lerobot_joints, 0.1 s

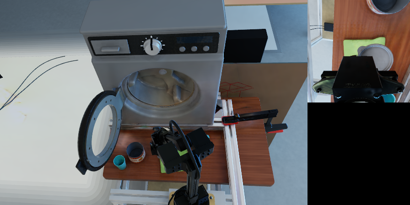R joints 30 -4 56 0 35 -71, 169 91 71, 1 2 -100, 99 16 2, 8. Camera -202 -3 918, 57 15 -81, 9 -99 -12
{"j1.pos": 29.6, "j2.pos": -3.6, "j3.pos": 56.2, "j4.pos": 0.3, "j5.pos": 34.9, "j6.pos": -71.4, "grip.pos": 15}

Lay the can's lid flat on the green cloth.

{"j1.pos": 23.0, "j2.pos": 4.6, "j3.pos": 60.6, "j4.pos": 0.5, "j5.pos": 23.9, "j6.pos": -77.3, "grip.pos": 6}
